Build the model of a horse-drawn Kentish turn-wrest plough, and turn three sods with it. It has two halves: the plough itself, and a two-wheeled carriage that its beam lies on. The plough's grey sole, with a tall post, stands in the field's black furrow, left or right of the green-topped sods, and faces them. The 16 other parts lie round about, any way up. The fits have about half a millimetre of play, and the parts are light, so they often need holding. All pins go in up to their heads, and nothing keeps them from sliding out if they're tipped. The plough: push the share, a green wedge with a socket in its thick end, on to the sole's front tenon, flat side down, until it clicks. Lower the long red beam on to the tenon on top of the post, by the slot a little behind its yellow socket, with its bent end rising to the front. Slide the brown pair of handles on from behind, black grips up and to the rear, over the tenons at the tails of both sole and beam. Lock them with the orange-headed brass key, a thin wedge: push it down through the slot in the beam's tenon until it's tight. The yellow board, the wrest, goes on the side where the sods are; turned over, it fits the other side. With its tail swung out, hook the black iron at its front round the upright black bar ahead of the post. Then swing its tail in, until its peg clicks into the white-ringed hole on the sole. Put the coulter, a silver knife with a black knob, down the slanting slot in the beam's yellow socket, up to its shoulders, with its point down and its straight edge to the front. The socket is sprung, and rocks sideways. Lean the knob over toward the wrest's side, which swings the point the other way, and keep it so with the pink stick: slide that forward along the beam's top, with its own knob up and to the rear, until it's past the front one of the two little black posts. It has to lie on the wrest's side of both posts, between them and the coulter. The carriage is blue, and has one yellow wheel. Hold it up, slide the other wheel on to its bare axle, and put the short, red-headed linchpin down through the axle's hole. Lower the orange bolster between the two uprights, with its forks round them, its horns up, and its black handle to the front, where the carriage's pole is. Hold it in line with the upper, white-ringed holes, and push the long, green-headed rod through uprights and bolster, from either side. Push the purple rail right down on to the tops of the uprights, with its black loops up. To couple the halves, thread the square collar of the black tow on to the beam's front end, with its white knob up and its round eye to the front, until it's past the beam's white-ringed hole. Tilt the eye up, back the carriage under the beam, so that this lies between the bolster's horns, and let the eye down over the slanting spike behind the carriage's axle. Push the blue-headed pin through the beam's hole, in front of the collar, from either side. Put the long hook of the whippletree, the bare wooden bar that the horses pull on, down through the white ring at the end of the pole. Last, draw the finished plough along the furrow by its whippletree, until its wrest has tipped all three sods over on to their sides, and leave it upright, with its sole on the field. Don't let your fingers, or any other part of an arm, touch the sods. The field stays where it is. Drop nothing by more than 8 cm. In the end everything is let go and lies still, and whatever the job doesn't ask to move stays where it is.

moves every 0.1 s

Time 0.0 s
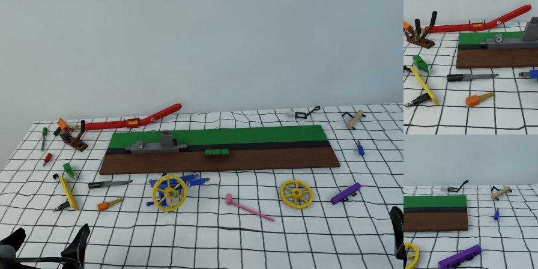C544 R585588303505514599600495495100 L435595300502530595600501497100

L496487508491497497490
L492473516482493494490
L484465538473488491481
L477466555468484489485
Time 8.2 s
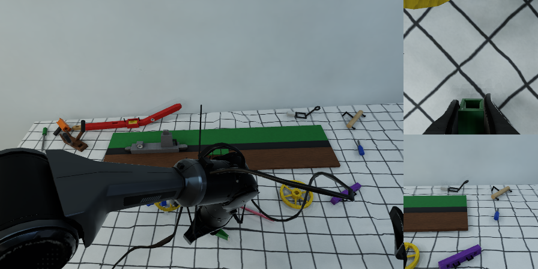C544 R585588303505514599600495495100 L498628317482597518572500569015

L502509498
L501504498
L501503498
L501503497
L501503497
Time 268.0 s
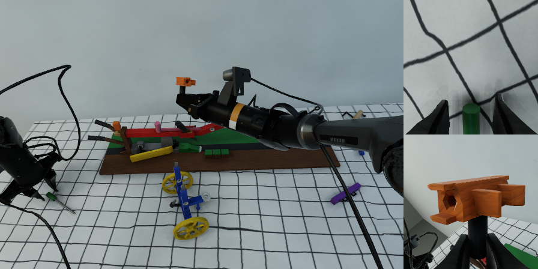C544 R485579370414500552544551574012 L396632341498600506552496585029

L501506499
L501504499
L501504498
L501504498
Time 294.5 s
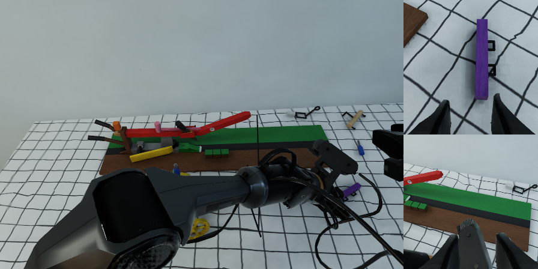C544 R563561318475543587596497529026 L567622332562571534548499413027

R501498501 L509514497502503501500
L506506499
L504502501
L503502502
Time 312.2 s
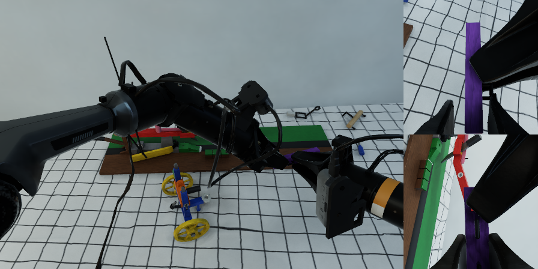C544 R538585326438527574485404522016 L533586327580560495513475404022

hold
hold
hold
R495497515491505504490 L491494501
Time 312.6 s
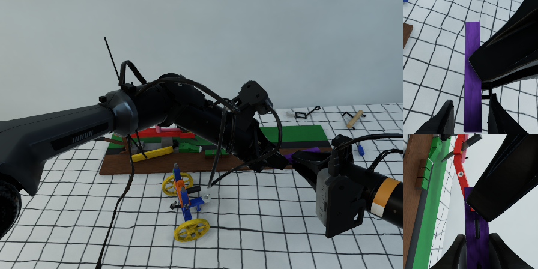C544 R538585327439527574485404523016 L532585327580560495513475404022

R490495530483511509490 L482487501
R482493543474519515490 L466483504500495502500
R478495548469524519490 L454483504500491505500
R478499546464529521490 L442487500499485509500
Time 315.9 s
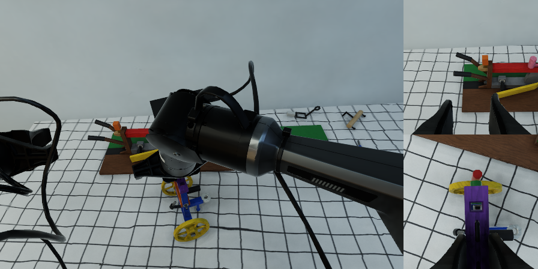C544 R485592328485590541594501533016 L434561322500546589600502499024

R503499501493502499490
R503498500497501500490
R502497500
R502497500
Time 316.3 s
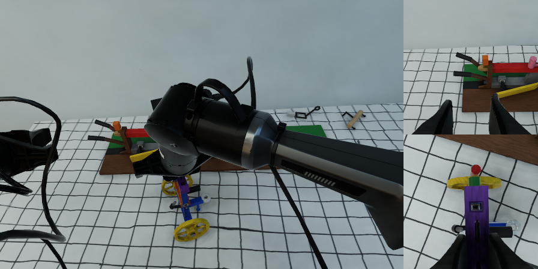C544 R486593328486591539594501533016 L434561322500546589600502499024

R502496500
R502497501
R501497501
R500498501
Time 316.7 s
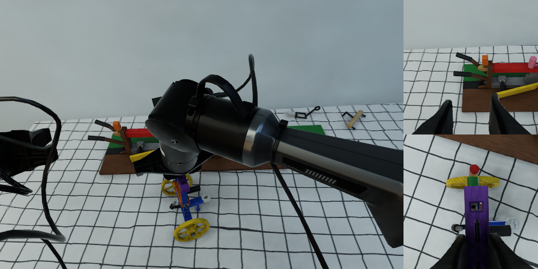C544 R486592328486591538595502532016 L434561322500546589600502499024

hold
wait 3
R500503500498501499490
R500506501497501499490
R500509501497501499490
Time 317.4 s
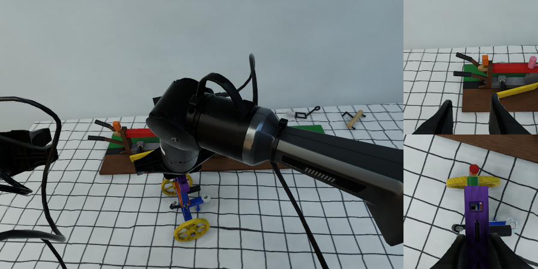C544 R486593329485592537595502532016 L434561322500546589600502499024

R500510501
R500509501
R500509501
R500510501
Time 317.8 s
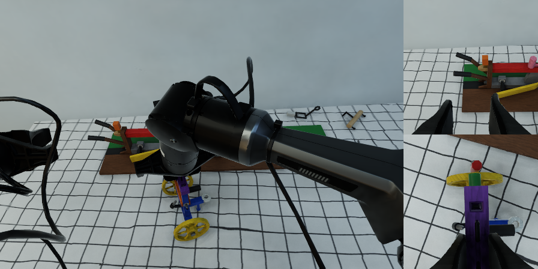C544 R486594329486593535595502531016 L434561322500546589600502499024

R500510501
R500509500
R500507500
R500506501
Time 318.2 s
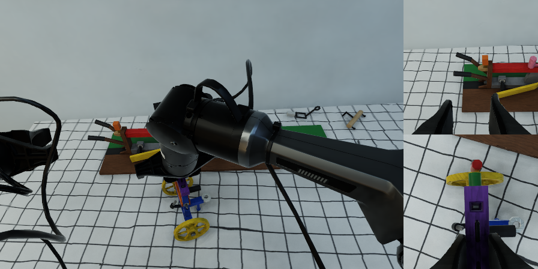C544 R486595329486593535595502532016 L434561322500546589600502499024

R501505501
R501505501
R501505501
R501503501
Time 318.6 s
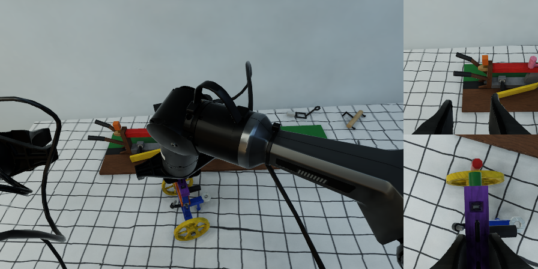C544 R486596329486593535595502532016 L434561322500546589600502499024

R501503500
R501503500
R500500500
hold
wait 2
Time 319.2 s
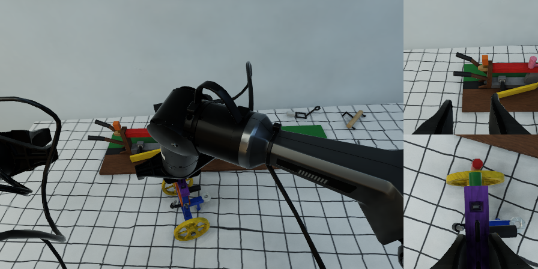C544 R486596329486592535595502532016 L434561322500546589600502499024

R500500500500500500514
R500500500500500500512
R500500500500500500508
R500498500
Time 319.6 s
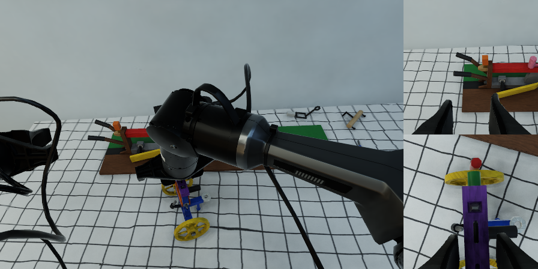C544 R486597329486593535595502532026 L434561322500546589600502499024

R500497500
R500497500
R500497500
R500497500
R500497500
R500497500
R500497500
R500497500
R500498500
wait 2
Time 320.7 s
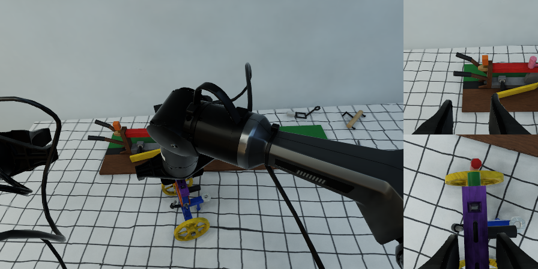C544 R486597329486593535595502532026 L434561322500546589600502499024

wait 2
R502490496502500503500
R503479492504500506500
R509463502507504511500
R512453512509508515500
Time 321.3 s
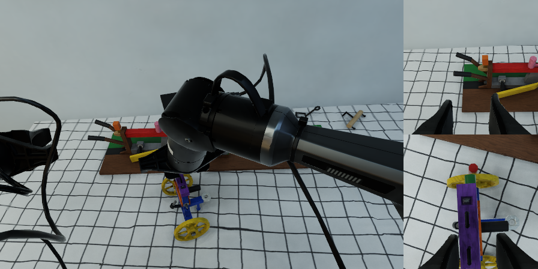C544 R488588328480590540595508529026 L434561322500546589600502499024

R519455531508515515500
R526461548507521515500
R531482560504525511500
R531497565503526509500
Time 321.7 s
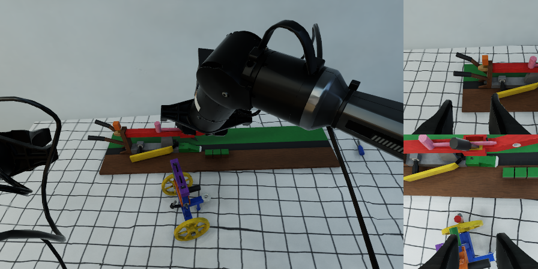C544 R498577343479583551598521506026 L434561322500546589600502499024

R533509566502526507500
R535518566501526506500
R539519563501526506500
R542518561501525506500
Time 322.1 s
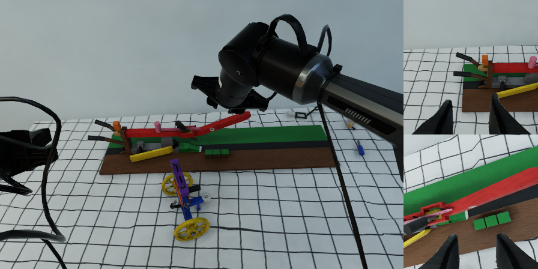C544 R512582364491582557593528476026 L434561322500546589600502499024

R546517558502524507500
R549518556502524506500
R552518553502524506500
R554519550502524506500
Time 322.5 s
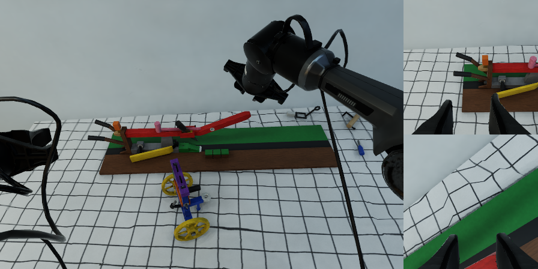C544 R530588382502581559580534451026 L434561322500546589600502499024

R557519546503523506500
R559520544503523506500
R561520540504522505500
R563521537504522505500
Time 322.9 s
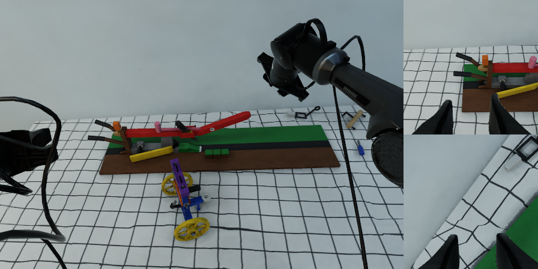C544 R551594395514579559562540432026 L434561322500546589600502499024

R562528532502521504500
R560535529501520504500
R551545523498517502500
R543552518496514501500
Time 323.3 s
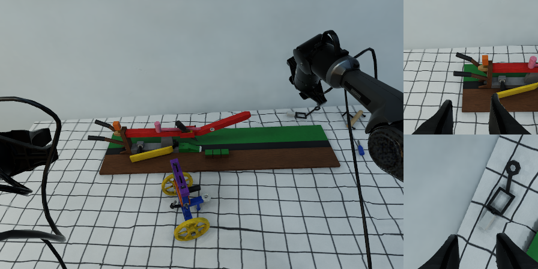C544 R571606403525580554543541420026 L434561322500546589600502499024

R532550511495510500500
R525546507495507500500
R518534505497505500500
R513525505498504500500
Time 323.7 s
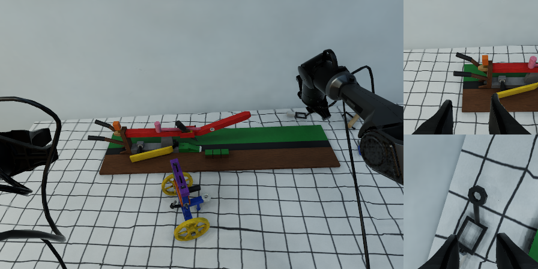C544 R580620404529584547535536413026 L434561322500546589600502499024

R507514504
R502507503
R500503502
R500503502
R500503502
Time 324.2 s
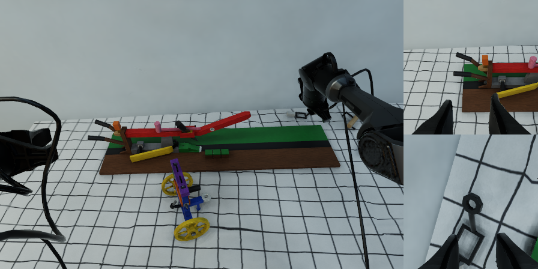C544 R581622405530584546533536413026 L434561322500546589600502499024

R500503502
R500503501
R500502501
hold
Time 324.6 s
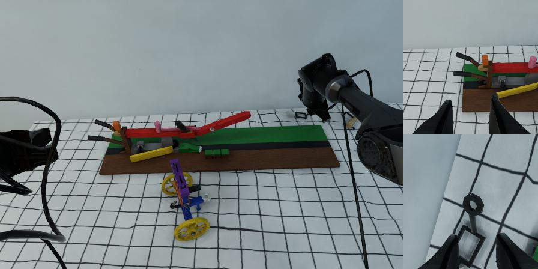C544 R581622405530583546533536413026 L434561322500546589600502499024

hold
hold
hold
R502506503
R504512506500498500500
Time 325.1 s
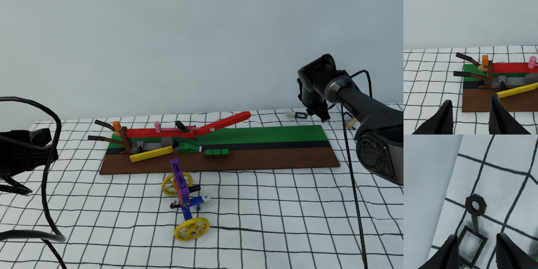C544 R581623406530583546534536413026 L434561322500546589600502499024

R506516508
R506517509
R505515510
R503513510
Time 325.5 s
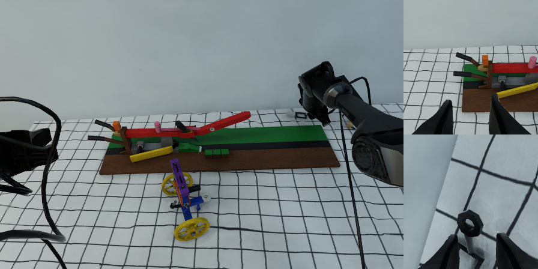C544 R584629408531583546535535413026 L434561322500546589600502499024

R501508508
R499504504
hold
hold
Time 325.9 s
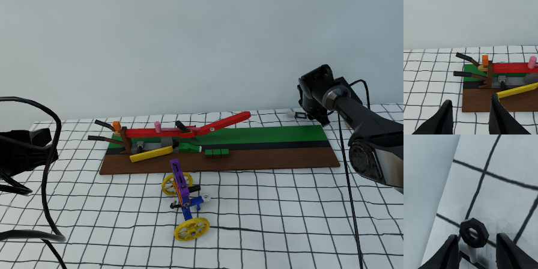C544 R584630410530583547535536413026 L434561322500546589600502499024

hold
hold
hold
hold
R500499500501500500480
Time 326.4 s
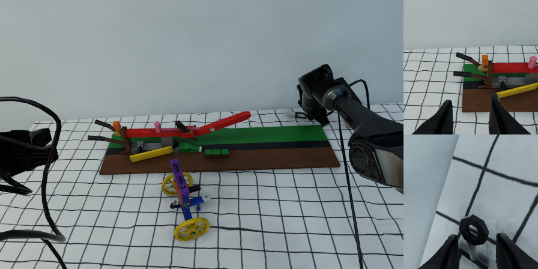C544 R583631410529584546535536413021 L434561322500546589600502499024

R500499501501500500480
R501499500500500500491
hold
hold
